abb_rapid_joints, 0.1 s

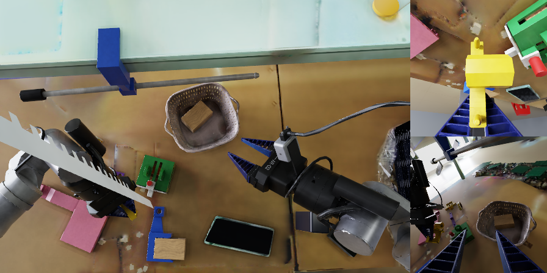R joints -19 -68 28 -128 -73 22 -83, 394 -72 249, 54 77 -34, 70 -64 -32, 50. L joints -42 60 -43 -96 95 91 14, 251 200 94, -37 -28 -89, 61 -79 -1, 16. Camera 253 2 924, 24 0 -97, 0 -100 0
T_ROB_R: MoveAbsJ [-19.1,-68.3,28.0,-128.3,-73.3,22.5,-83.3], vmax, fine, tool0;
T_ROB_R: g_MoveTo 50.1;
T_ROB_L: MoveAbsJ [-42.3,60.3,-43.3,-96.4,94.5,90.7,14.3], vmax, fine, tool0;
T_ROB_L: g_MoveTo 15.9;

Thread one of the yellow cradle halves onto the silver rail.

T_ROB_R: MoveAbsJ [-16.7,-68.3,28.6,-132.0,-66.0,24.4,-83.1], vmax, fine, tool0;
T_ROB_R: g_MoveTo 37.6;
T_ROB_L: MoveAbsJ [-43.5,61.3,-41.0,-101.3,96.2,90.0,7.9], vmax, fine, tool0;
T_ROB_L: g_MoveTo 0.0;
